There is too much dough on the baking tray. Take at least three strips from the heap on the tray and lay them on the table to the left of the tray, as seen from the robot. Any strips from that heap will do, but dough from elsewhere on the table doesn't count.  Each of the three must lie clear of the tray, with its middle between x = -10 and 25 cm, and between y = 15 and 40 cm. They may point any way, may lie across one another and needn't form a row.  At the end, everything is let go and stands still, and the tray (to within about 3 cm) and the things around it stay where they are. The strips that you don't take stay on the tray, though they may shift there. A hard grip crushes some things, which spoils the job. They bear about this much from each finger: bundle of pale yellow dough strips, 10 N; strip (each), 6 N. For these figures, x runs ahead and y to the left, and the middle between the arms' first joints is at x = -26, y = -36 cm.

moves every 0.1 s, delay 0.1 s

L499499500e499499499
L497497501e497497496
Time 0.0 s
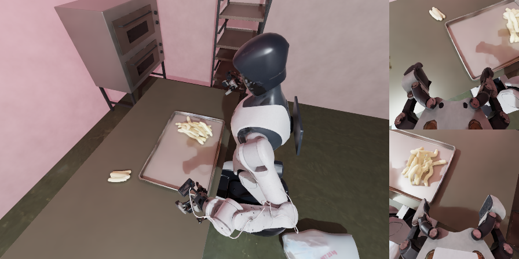C549 R555696531418557493490498599121e654700488 L489693320437558551563500578120e596695300

L494493503500501500500e494494491
L492490505500502499500e490490486
L489487507500503499500e486486482
L486485509499503499500e483482479
L484483512499503498500e479479477
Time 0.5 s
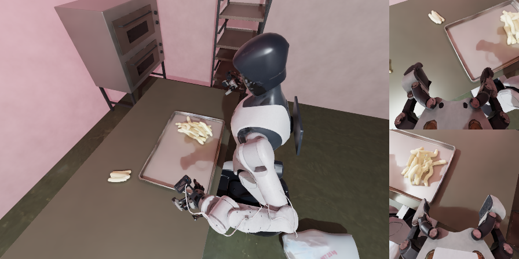C549 R555696531418557493490498599121e654700488 L485688323439559553565499576120e591690294

L482481516499504498500e475475475
L480479519499505498500e471471475
L479479523498505497500e467468476
L479479528498505496500e463464479
L479479534498505496500e460461482
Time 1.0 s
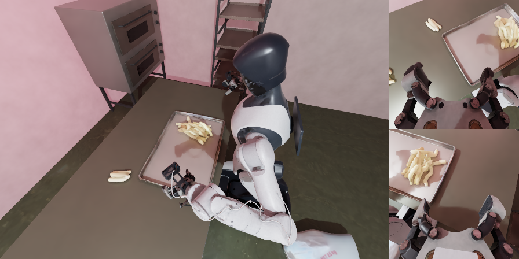C549 R555696531418557493490498599121e654700488 L476678332445562556570498571120e578676283

L478480538497505496500e457459487
L479481543497505496500e453457492
L481484548497505495500e451456498
L483488552496505495500e450456504
L485491557496504495500e449456511
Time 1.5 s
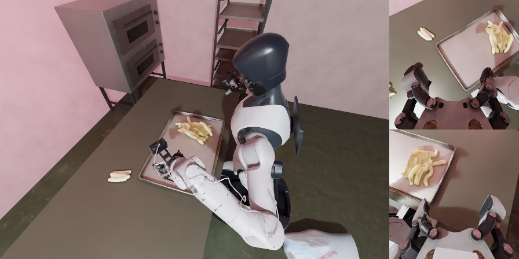C549 R555696531418557493490498599121e654700488 L465668353455568558575494566120e555656278

L488495561495504495500e449457518
L492498564495504495500e449459525
L497502566495504495500e451461531
L501506565494504496500e454464536
L505510566493504496500e457468542
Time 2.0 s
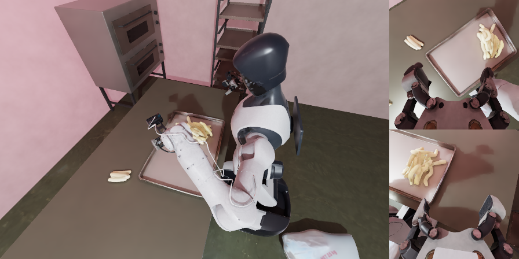C549 R555696531418557493490498599121e654700488 L461667385464576555578492562120e531635289

L509515565493503496500e460471546
L513517564494503497500e465475549
L517520561494503497500e469480550
L521523557493503497500e473484552
L523523553493503498500e478487551
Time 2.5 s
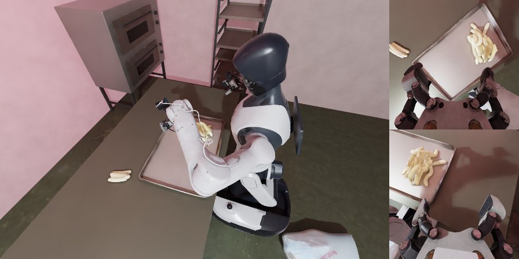C549 R555696531418557493490498599121e654700488 L466675417472584547580494559120e512622311

L525523549494503499500e483490550
L526523544495503499500e487493547
L526523538495502499500e490496544
L524521532495502499500e493498540
L523519528496502499500e495499535
